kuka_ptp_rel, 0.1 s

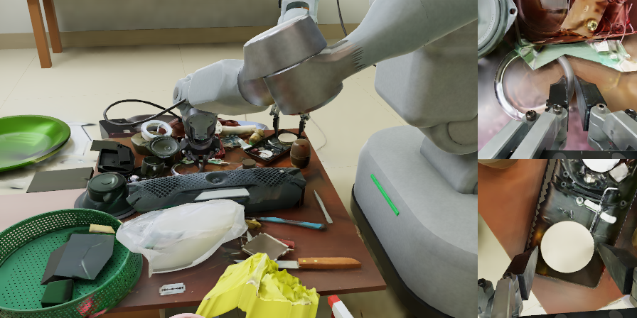R joints -120 -23 23 125 57 -20 4, 194 -308 22, 7 16 -99, 89 -45 -1, 63. L joints -6 -81 76 -70 -53 29 23, 441 -194 11, 0 -53 -85, -100 0 0, 10. Camera 465 834 613, -10 -86 -49, -99 12 0

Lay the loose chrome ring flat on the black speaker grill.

R: PTP_REL {A1 4.80, A2 -0.76, A3 -3.76, A4 1.43, A5 0.54, A6 0.08, A7 -0.71}
R: GRIP(62.9)
L: PTP_REL {A1 -0.02, A2 0.01, A3 -0.02, A4 -0.06, A5 -0.02, A6 0.04, A7 -0.03}
L: GRIP(0.0)
